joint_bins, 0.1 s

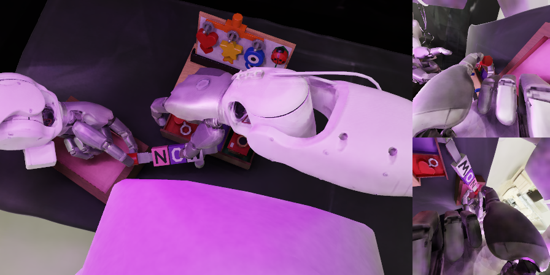R joints 100 -27 -18 104 -78 12 -6, 334 108 208, -24 24 -94, -70 -71 0, 54, tips -55 -63 201, -51 -128 200, -26 -77 97, -6 -78 92, 12 -86 82. L joints 129 -60 -78 109 -19 16 -1, 291 194 131, -49 -79 -37, 48 11 -87, 18, tips -45 83 193, -43 113 194, -27 81 95, -5 83 90, 13 89 80. Camera 174 24 794, 27 6 -96, 21 -98 0

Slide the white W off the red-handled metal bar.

128 128 128 128 128 128 128 151 128 128 128 128 128 128 128 128 128 128 128 128 128 128 128 139 128 111 132 145 134 127 0 128 128 128 128 128 128 128 128 128 128 128 128 128 128 128
